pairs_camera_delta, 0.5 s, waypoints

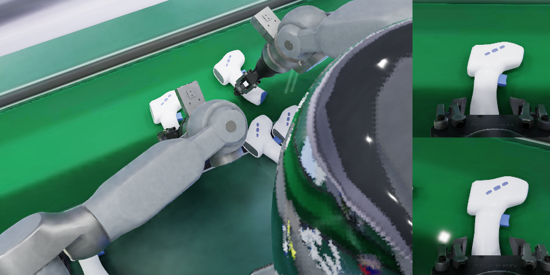R 91 -120 1224, -29 23 93, 74 -57 37, 60. L -65 -15 1152, -28 -1 96, 89 -39 25, 63. Camera 971, 0 -54 -84

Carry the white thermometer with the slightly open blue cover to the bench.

R: position x=+10 y=-5 z=-50 rotation rx=+2.0 ry=-4.1 rz=-1.4 grip=+2 | L: position x=-4 y=+0 z=+9 rotation rx=+0.0 ry=-0.1 rz=+0.4 grip=-63
